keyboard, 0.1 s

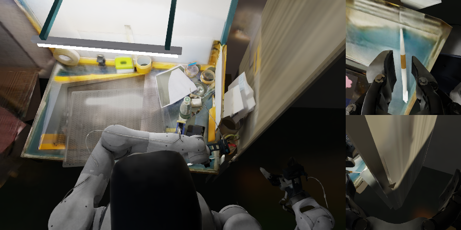R 410 955 219, -32 25 92, 95 2 32, 126. L 163 1136 273, 30 95 7, 23 0 -97, 22. Camera 1160, 0 91 41, 100 0 0

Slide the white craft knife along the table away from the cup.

L> f2 x1
